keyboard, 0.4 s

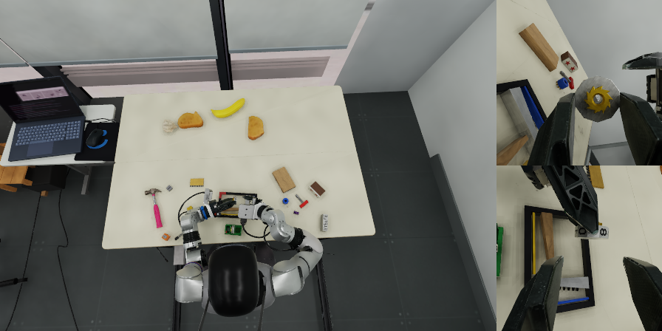R -19 958 194, -66 63 41, 15 -42 90, 48. L -62 984 211, 92 1 38, 20 -87 -46, 32. Camera 1104, 0 94 35, 100 0 0

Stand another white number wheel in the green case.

R> a17 f12 w9 e2 j1 z12 L> x12
